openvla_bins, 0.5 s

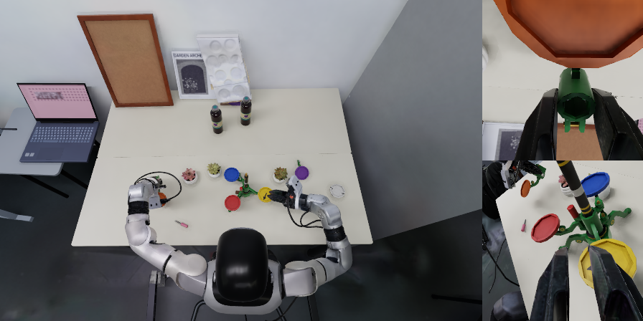R 111 125 908, -89 -13 44, 44 -50 74, 17. L -346 89 1016, -10 -4 99, -98 17 -9, 25. Camera 1030, 1 -44 -90

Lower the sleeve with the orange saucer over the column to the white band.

121 126 130 142 131 128 111 144 126 124 131 137 118 0
